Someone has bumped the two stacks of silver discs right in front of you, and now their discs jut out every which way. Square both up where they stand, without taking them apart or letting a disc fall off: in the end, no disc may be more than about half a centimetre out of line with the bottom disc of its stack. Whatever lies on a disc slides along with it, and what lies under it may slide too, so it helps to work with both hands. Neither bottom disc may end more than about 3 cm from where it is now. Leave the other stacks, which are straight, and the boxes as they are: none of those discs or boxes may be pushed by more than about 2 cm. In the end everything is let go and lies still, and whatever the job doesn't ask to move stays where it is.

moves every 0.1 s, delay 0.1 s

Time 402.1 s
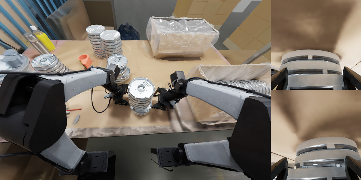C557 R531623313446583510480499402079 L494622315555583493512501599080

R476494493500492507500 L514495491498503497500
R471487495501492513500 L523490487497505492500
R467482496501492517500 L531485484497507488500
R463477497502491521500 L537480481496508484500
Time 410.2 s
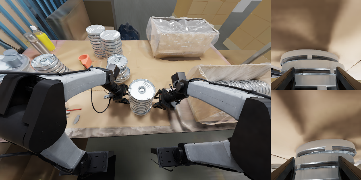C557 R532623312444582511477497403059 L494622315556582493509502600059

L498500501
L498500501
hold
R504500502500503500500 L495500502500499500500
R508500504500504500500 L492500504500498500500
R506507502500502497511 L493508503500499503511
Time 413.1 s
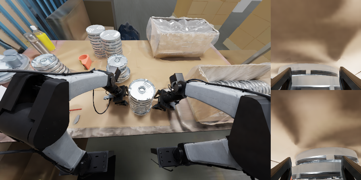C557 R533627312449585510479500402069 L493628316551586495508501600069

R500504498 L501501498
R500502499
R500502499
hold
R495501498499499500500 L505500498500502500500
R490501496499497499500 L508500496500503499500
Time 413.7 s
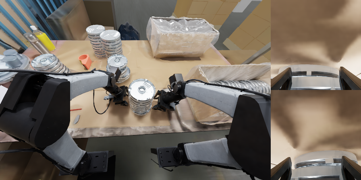C557 R533628312449586510480499402069 L493628315550586494509501600069

R487501494499496499500 L511499494500504499500
R487501494499496499500 L511499494500504499500
R483495497500496505500 L518493492500505494500
R477489499501496510500 L525488491499506489500
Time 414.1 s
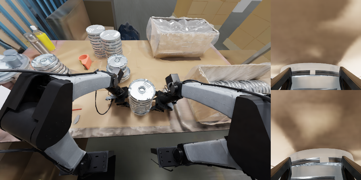C557 R529628310450587507486500401069 L495628313550586493512501599069

R469483499501494516500 L534482487498507484500
R461477499502492520500 L544477483497509480500
R463478499502493520500 L541477483496509480500
R465479499501494519500 L540478483496508481500
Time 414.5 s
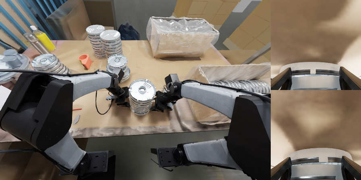C557 R528628310450586507487500401069 L496628313550586493513501599069

R467479500500495519489 L538478485496508481489
R468479500500496519489 L537478486496507481489
R470479502501497519482 L536477487496507480482
R471479503501498519486 L536477489496506480487
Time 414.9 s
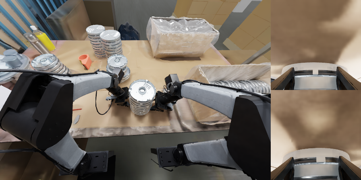C557 R529628309450586506487499401056 L496629313549587492514501599055

R470479503501497519492 L537477489496506480493
R469479503501497519500 L538476489496506479500
R481486503501499512500 L524484494498503486500
R493494504500502505500 L510492499499500493500
R504497506500505502500 L499495504499497496500
R515500508500509500500 L489497509500495498500
R516479507500507500519 L487477508500495498519
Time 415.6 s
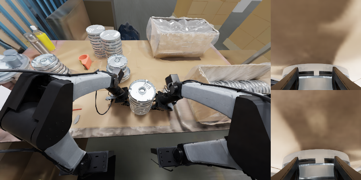C557 R530628310450586507485500401048 L495629313549587492514501599048

R516459503499504500520 L485457507500497499520
R512440505502501500519 L488437510503499498519
R511429514509499500510 L491423518509500497510
R510428512510498500514 L491419518512501496514
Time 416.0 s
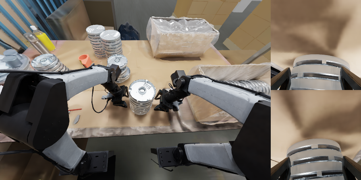C557 R534615308450587503482493402076 L491617311547587485512510599076

R511429510509497500510 L489420515511501497510
R511429509509497499514 L488422513511501497514
R511428508509497499510 L487422512511500498510
R510441506509498499508 L488435511511500498508
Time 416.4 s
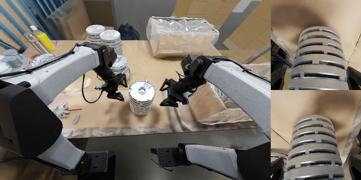C557 R537593308451587503485494401094 L488594313547587486514508599094

R509455506509498499500 L489449510511500498500
R506474504507499500500 L491469507508499498500
R504484504505500500500 L493481506507499499500
R502493502502500500500 L495492503503499499500
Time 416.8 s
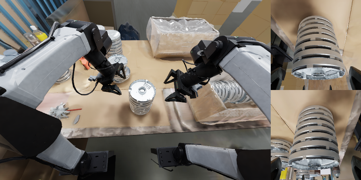C557 R538585309451587506487499401097 L487585315548587491515502599097

R501497501500500500500 L496497502501499500500
R501497501 L496497502
R501497501 L496497502
R501497501 L496497502
R501497501 L496497502
R501497502 L496497502
R501496501 L496497502
R501496501 L496497502
R501496502 L496497502
R501496502 L497497502
R501496502 L498497501
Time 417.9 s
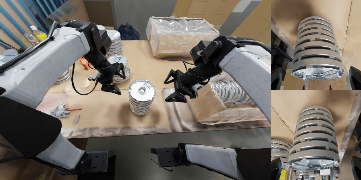C557 R538585309451587505487499401097 L487585315548587491515502599097

R501496502 L499497501
R501496502 L499497501
R501496502 L499497501
R501496502 L499497501
R501496502 L500497501
R501497502 L500497501
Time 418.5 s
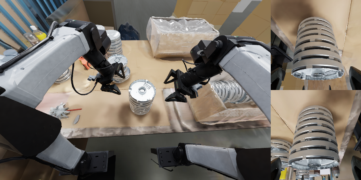C557 R538584309451587506487499401097 L486585315548587491515502599097

L500497501
L500497501
L500497501
L500497501
L500497501
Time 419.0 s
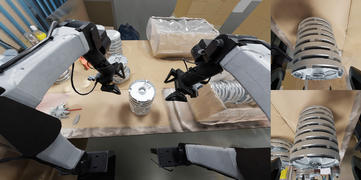C557 R538584309451587506487499401097 L486585315548587491515502599097

L500498500
hold
hold
hold
R497519502503501501483 L503518500502499498483
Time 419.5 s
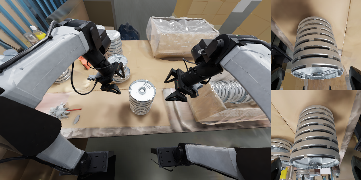C557 R539584309451587506487499401097 L486584315548587492515501599097

R493538504505503502483 L507537501504498496483
R489554499504504503491 L509552496503497495491
R486557493502505505500 L512555490501497495500
R484556492502505506500 L515553487500497494500
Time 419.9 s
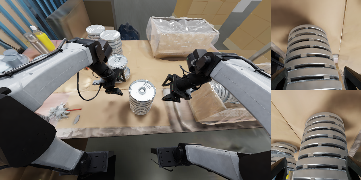C557 R538599314451586516484509402081 L487600319550586501512492599081

R483556491501505506500 L516552486500497493500
R481544487499503506500 L519541482498499494500
R479533484498501505500 L520530479497501495500
R483518487498500504500 L517514484497501496500
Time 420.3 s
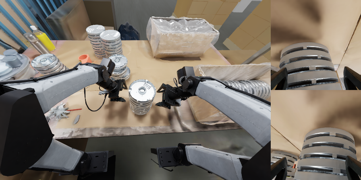C557 R534615313449583521481513403081 L491616317554584505509488599081

R489508489497500504500 L512506487497501496500
R494501494499501503500 L508500493499500496500
R496498498500501503500 L507497496500500497500
R496498498500501503500 L506497496499500497500
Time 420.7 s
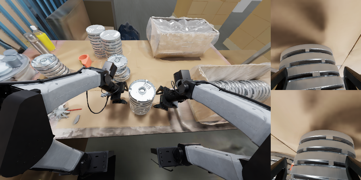C557 R533617313448583521481512403081 L492617316554584505509489599081

R495498498500501503500 L506497495
R495499498500501503500 L506497495499500497500
R495498498500501503500 L507497495499501497500
R495498497 L507497495499501497500
R494499497 L507497495499501497500
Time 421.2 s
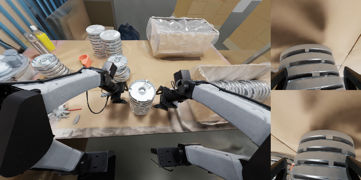C557 R533617313448583521481512403081 L492617316555584505509489599081

R494498498 L507497495
R495499497 L507497495
R495499498 L505497496
R495499497 L504498496
R495499497 L503499497
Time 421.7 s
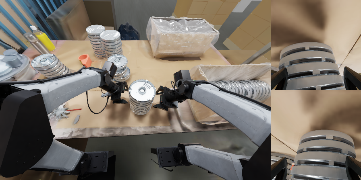C557 R533617313448583521481512403081 L492617316556583504509489599081

R495499497 L503499497
R495499497 L503499497
R494499497 L503499497
R494499497 L502499497
R496499496 L502499497
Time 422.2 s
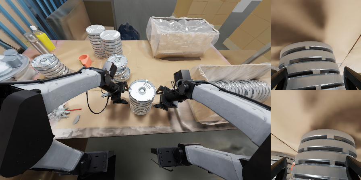C557 R532616313448583521480512403081 L493616316556582504509489599081

R497500496 L502500497
R497500496 L502500497
R497500496 L501501497
R497500496 L501501498
R496500496 L501501498
R497500496 L501501498
R498500497 L501500498
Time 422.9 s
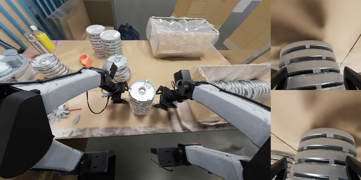C557 R532616313447582521480512403081 L493616316557582504509489599081

R498501498 L501501498
R499501498 L501500498
R499501498 L501500498
R499501498 L501501498
R499501498 L501501498
R499501498 L501501498
R499501498 L501501498
R499501498 L500501498
hold
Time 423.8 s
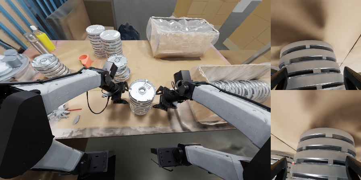C557 R532616312447582521479512403081 L493616316557582504509489599081

hold
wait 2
R495499498500497500500 L504500497501502500500
R490499496500495500500 L508500495501504500500
R487499495501494500500 L511500493500505500500
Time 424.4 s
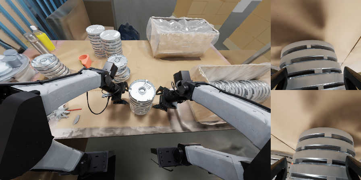C557 R530616311446582520481512402081 L494616315557582503510489599081

R486499495501494500500 L512500493500505500500
R485496496501494504500 L515496493500505496500
R483492497501494507500 L518492492499506493500
R479488497501493510500 L523488490499507490500
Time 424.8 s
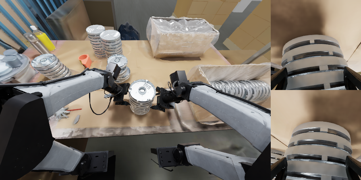C557 R527616310445582518486512402081 L497616313557582502513489598081

R474484496502492514500 L529484486498509487500
R476485497502493513500 L527485486498509487500
R476485497501493513500 L527486487498509488500
R478485498501493513492 L526486487498509488492
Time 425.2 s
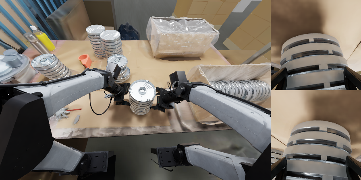C557 R527616310445581518486513402081 L497616313558582502513489599081

R479485498501494513492 L525486488498508488492
R480485499501494513486 L524486489498508487486
R480485499501495513488 L524486489498508487489
R479485499501494513493 L525485489498508487493
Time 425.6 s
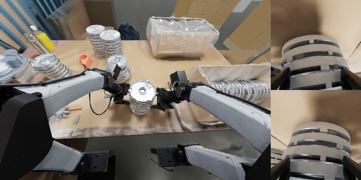C557 R528616310445582519485513402069 L496616313557582502513489599069

R478484498501494513500 L526485489497508486500
R486490499500496508500 L516490493498505491500
R495496500500499504500 L506496498499503496500
R509498505499504502500 L495498504499499498507
R521500509499509500500 L484500511500495500500
R521485511499510497532 L484485512500494503532
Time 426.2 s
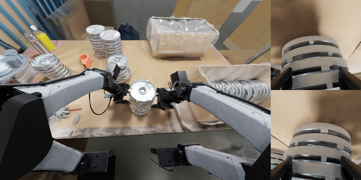C557 R530616311445581520482512402066 L496616314557582502512489599066

R517471511498509493532 L485471512500494506532
R509457513499506490516 L492457514502495509516
R505450518502505488500 L496450518506495511500
R500460513502503489500 L500459514506497510500
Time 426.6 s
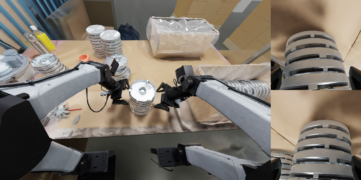C557 R532606312451585519477509403097 L493606315552586502508493599097

R496470509502501491500 L504471508505499509500
R499483506501501493500 L502485506503499506500
R503490507501501495500 L498493506502498505500
R505496505500502496500 L495499505501498504500
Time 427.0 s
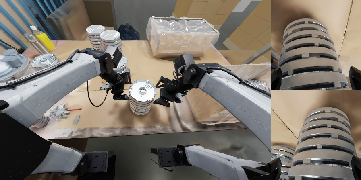C557 R530600313455587519478510403097 L495599316548588504509490599097

R505499503500501496500 L495501503500499504500
R505500503500501496500 L496500503500499503500
R504499503500501497500 L496500503500499503500
R504499503500501497500 L496500504501499503500
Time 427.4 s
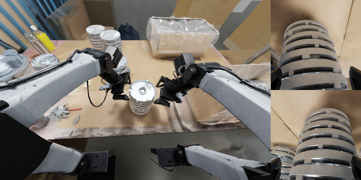C557 R530600313456588519477510403097 L495600316547588504509491599097

R504499503500501497500 L496500504501499503500
R504499503500501497500 L496500503500499503500
R504499503500501497500 L496500503500499503500
R504499503500501497500 L496500503500499503500
R503499503 L496500503500499503500
R502498503 L496500504501499503500
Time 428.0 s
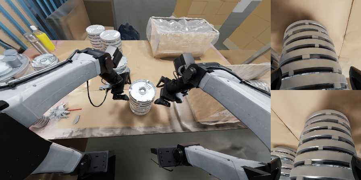C557 R531600313458589519477510403097 L495600316547588504509491599097

R501499502 L497500504501499503500
L496500503500499503500
R500499502 L496500503500499503500
R500499502 L496500503500499503500
R500499502 L497500503500499503500
R500499502 L497500503501499503500
R500499502 L497500504501499503500
L496500503500499503500
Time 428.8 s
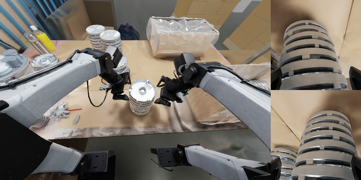C557 R531599314458589520477511403097 L495600316547588504508491599097

L496500503500499503500
L496500503500499503500
L496500503500499503500
L496500503500499503500
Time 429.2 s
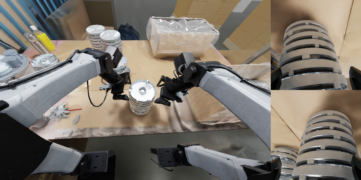C557 R531600314458589520477510403097 L495600315546588504508491599097

L498499505
L498499505
L498499505
L498499505
L498499505
R495500497500498500500 L502499502501501500500
R491500494500496500500 L505499499501503498500
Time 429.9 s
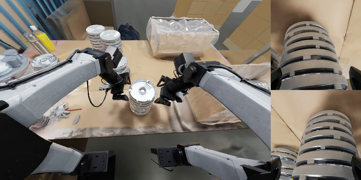C557 R531600314459589519477510403097 L494600315546589504508491599097

R488500493500494500500 L508499496500504498500
R487500493500494500500 L510499494500505498500
R487500493500494500500 L511500493500505499500
R487500493500494500500 L511500493500505499500
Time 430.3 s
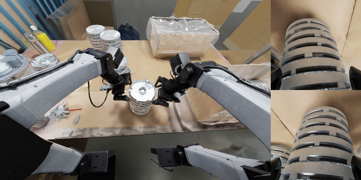C557 R527600311458589516483510402097 L497600314547588502511492599097

R488498495500495502500 L512498494500505497500
R488496497501496504500 L513496494500505495500
R486494498501496507500 L516494493499506493500
R482492497501495509500 L520493491499507491500
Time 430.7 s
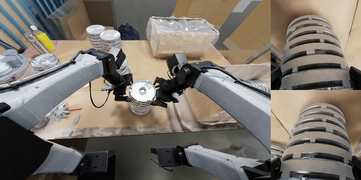C557 R525600311458589515485510402097 L498600313547588502512491599098

R482492497501495509500 L519493492499507492500
R483492497501495508500 L519493492499506492500
R485492498501496508493 L517493493499506492493
R487492499501497508493 L515493494499505492493
R489492500501497508487 L514493495499505492487
R490492501501498509489 L512493496499504492489
R488492501501497509494 L513493495499504491492
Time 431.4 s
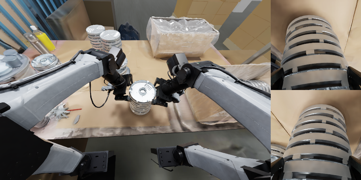C557 R527600311459590515484510402084 L497600313546589502512491599085

R486491501501497510500 L515493494498505491500
R491494501501498507500 L509496496499503494500
R497497501501499504500 L503498499499502497500
R506498504501503503500 L495499503500500498500
R514499507501506502500 L488500508500497499500
R515519505501505505500 L488520506500498496500
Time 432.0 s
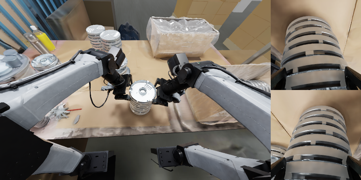C557 R528600311459590516482510402083 L497599314547588503512491599083

R512538502502503508500 L487540505499498494500
R508556492500500510500 L488556498497499494500
R505561485498498511500 L490559494496500493500
R498550483498496510500 L494550492496502494500
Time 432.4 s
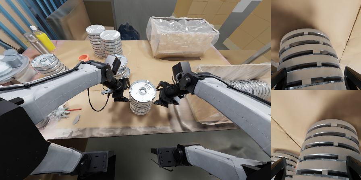C557 R533614314454586523476513404083 L495613316553585507508487599083

R493539482497494509500 L498543490494503496500
R492521486498495507500 L499527493495503497500
R495511489499496506500 L498517496496502498500
R496503493501497504500 L499508500499502499500
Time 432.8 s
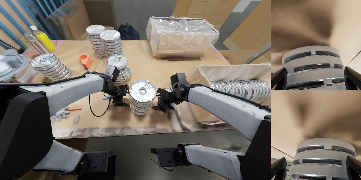C557 R531622312449584520479510403083 L495621313556583503510490599083

R497499497502498503500 L499505501500501499500
R497499496502498503500 L499505502
R498500496502498503500 L498505501
R498500496501498503500 L498505500
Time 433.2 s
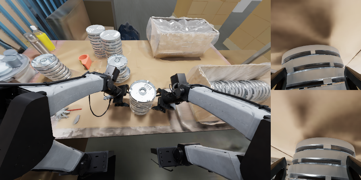C557 R531622312448583520480511403083 L495620313556583504510489599083

R498500496501499503500 L498506500
R498500497501499503500 L498506501
R498500496501499503500 L498505500
R498500497501499503500 L498505500
R498500496501499503500 L498506500
R498500497 L498506500
R498500497 L498506500
R499500497 L498506500
R499500497 L498506500
R498500497 L498506500
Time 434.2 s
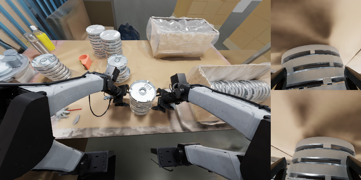C557 R531622312448583520480511403083 L495620314557582504510488599083

R499500497 L498506500
R499500497 L498505500
R499500497 L498504500
R499500497 L498502500
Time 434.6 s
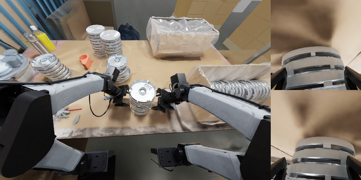C557 R531622312448583520480511403083 L495621313557582503511489599083

R499500497
R499501496
R499501496
R499500497
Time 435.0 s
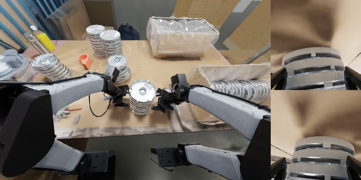C557 R531622311446582520480510402083 L495621313557582503511489599083

hold
hold
hold
hold
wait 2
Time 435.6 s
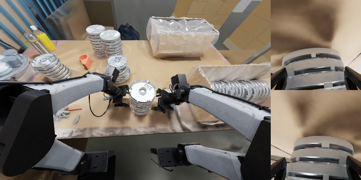C557 R530622311446582520481511403083 L494622313557582503510490599083

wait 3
R496500499500497498500 L503500498500500503500
R492500499500495497500 L506500496501499506500
R490500498500494498500 L509500495501500506500
R489500497500494498500 L510499494501501505500
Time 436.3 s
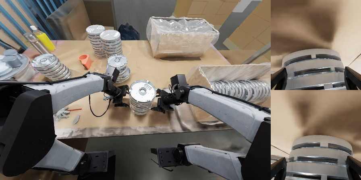C557 R529622310445582519484511402083 L495622313555584503511490599083

R486496499500494501500 L516493493500503499500
R482491500501494505500 L521488492500504495500
R478487500501493509500 L526484490500506491500
R471483499502491512500 L533480487499508487500
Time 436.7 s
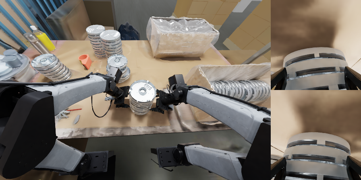C557 R528622310445582518486512402083 L496623312554584502511491599083

R472483499501491512500 L532480487499508488500
R472483499501491512500 L532480486500509488500
R474483500501492512488 L530481487500509488488
R476483500501493512488 L528481488500508488488
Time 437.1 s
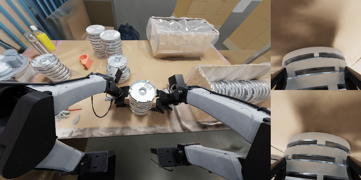C557 R528622310445582518486512402077 L497622313554584503510491599077

R477484500501493512484 L527481488499508488484
R478484501501494512488 L526481488499508488488
R477484501501493512493 L527481489499508488493
R475484501501493512500 L528481488499507488500
